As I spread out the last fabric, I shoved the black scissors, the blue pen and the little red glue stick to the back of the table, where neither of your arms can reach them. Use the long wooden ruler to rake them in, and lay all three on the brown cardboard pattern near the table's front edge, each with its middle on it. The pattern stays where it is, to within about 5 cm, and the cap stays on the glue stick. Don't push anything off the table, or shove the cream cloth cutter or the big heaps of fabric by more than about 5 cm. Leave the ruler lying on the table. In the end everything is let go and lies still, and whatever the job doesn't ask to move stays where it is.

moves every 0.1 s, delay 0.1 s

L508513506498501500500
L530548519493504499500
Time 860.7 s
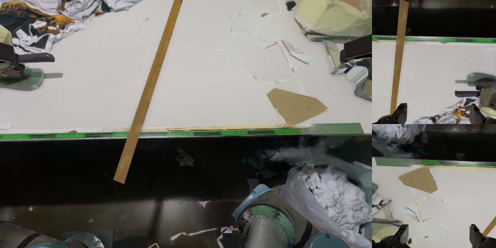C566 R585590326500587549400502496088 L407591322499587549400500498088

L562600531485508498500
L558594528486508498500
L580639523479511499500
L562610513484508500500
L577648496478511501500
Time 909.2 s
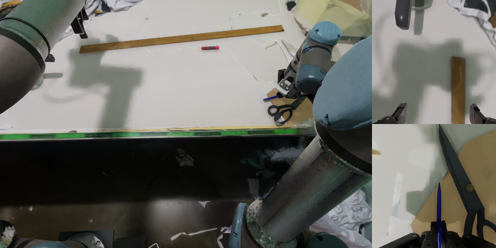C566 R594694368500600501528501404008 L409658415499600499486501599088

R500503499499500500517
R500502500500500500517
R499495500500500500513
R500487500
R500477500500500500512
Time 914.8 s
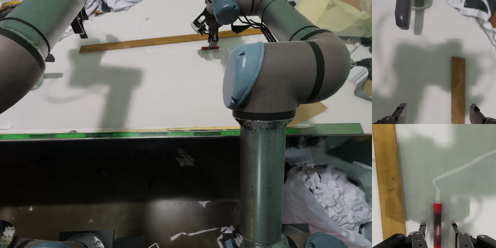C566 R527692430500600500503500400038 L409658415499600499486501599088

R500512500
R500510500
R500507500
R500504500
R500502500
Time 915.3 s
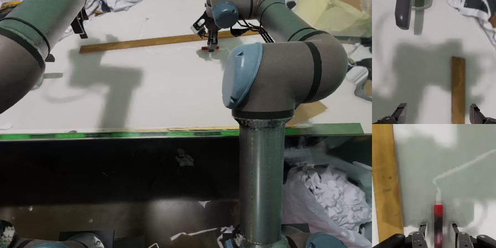C566 R527695430500600500503500400038 L409658415499600499486501599088

hold
R500501500500501500463
R500500500500501500463
R500500500500500500463
hold
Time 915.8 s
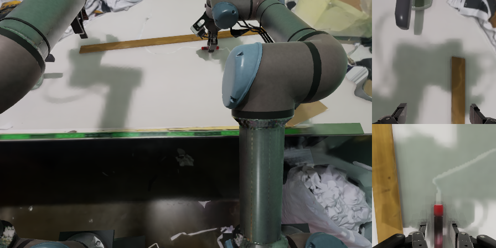C566 R527695430500600500502500400033 L409658415499600499486501599088

R500500500500500500472
R500500500500500500486
R500494500500500500488
R500488500500500500488
R500477500500500500488
R500466501
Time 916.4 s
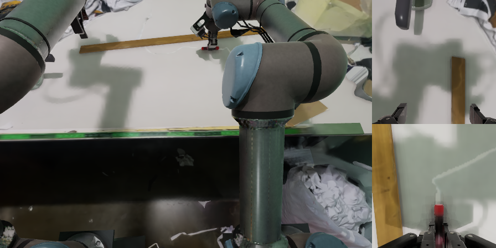C566 R527695430500600500502500400013 L409658415499600499486501599088

R500465502
R500468501
R500477501
R500484501
R500489501
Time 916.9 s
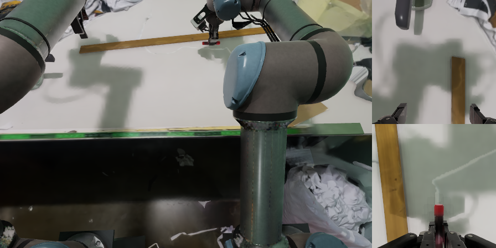C566 R527687430500600500502500400013 L409658415499600499486501599088

R500493501
R500495501
R500497501
hold
hold
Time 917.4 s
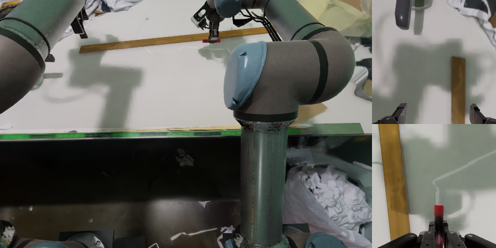C566 R527685430500600500502500400013 L409658415499600499486501599088

hold
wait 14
R506500499
R524499496500499500490
R552497491500497500490
R584493483500495500490
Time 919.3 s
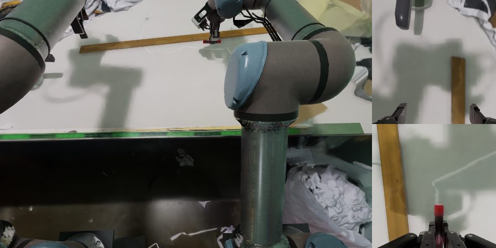C566 R529686430500600500502500400013 L409658415499600499486501599088

R614492471501493500490
R638492456501491500490
R612493461501493500490
R622494446500492500490
R628496430500491500490
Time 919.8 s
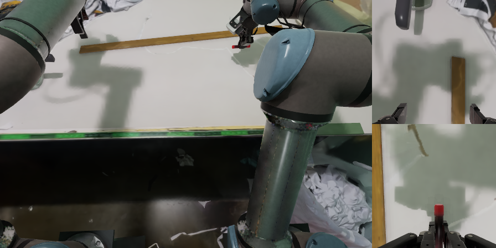C566 R561684421500600500509500400013 L409658415499600499486501599088

R602497440500493500490
R609499423501492500490
R608500408501491500490
R584500424501493500490
R584502411500492500490
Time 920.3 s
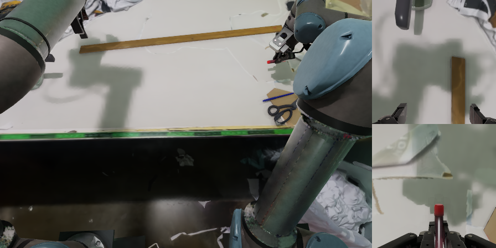C566 R596684400500600500518500402013 L409658415499600499486501599088

R577504404500492500490
R572506396500491500490
R563507397500491500490
R549507409501493500490
R534505430501494500490
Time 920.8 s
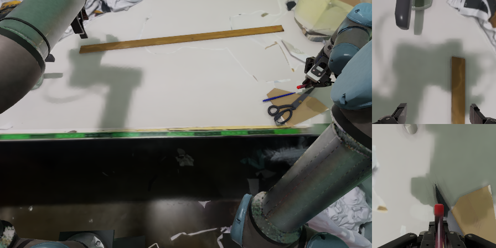C566 R619686372499600500526500404013 L409658415499600499486501599088

R520503454501497500490
R511501474
R506500487
R503499494
R502498498
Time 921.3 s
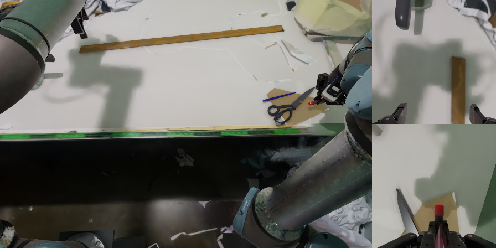C566 R625687358499600500530500405013 L409658415499600499486501599088

R501498499
hold
hold
hold
hold
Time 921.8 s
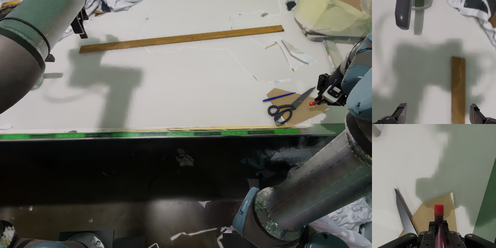C566 R626687357499600501530501405013 L409658415499600499486501599088

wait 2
R500506501
R500512501
R500515500
R499518500
R499519500
R499518500
R499517500
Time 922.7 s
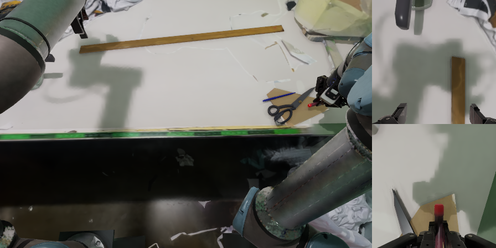C566 R626690358500600501530501405013 L409658415499600499486501599088

R499514499
R499511499
R499508499499500500517
R500505499499500500517
R500503499499500500517
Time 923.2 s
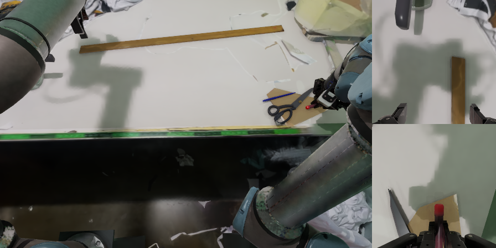C566 R626694358500600501530501405013 L409658415499600499486501599088

R500502500500500500517
R500495500500500500514
R500487500
R500468500500500500518
R500450501500500500518
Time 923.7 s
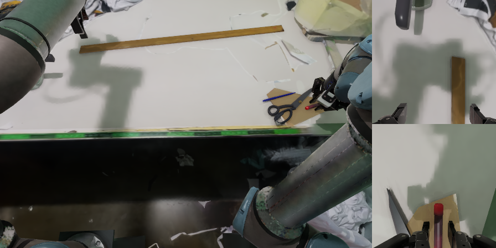C566 R626694357499600500530500405030 L409658415499600499486501599088

R500434497500500500540
R500423492500500500540
R500420484500500500540
R501420476500500500540
R501432476500500500531
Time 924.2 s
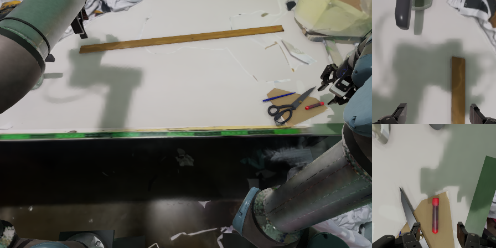C566 R626675356499600500530500405063 L409658415499600499486501599088

R501444477500500500518
R501462484500500499513
R501477490
R501487494
R500493497
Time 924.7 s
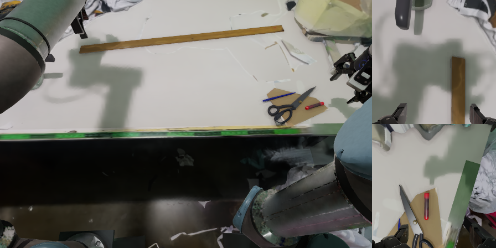C566 R626660350500600500530500405088 L409658415499600499486501599088

R500496499
R500497499
hold
hold
hold
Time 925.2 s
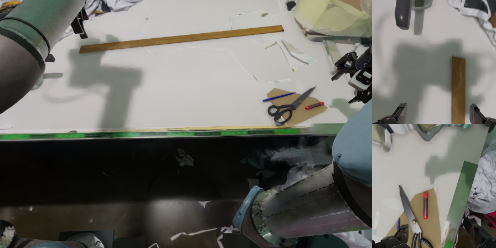C566 R626658349500600500530500405088 L409658415499600499486501599088

hold
hold
hold
hold
hold
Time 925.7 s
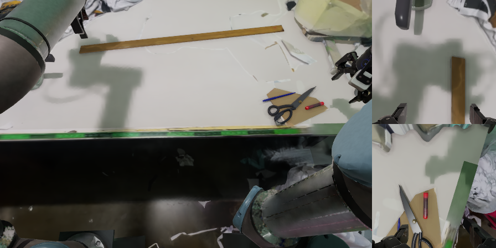C566 R626658349500600500530500405088 L409658415499600499486501599088

hold
hold
hold
hold
hold
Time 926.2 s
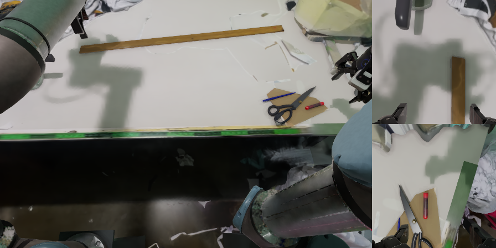C566 R626658349500600500530500405088 L409658415499600499486501599088

hold
hold
hold
hold
hold
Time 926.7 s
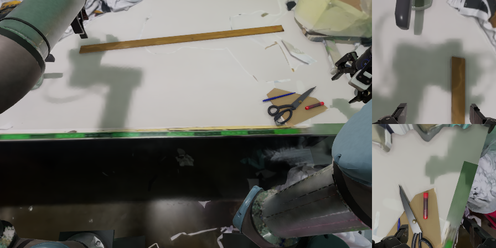C566 R626658349500600500530500405088 L409658415499600499486501599088

done
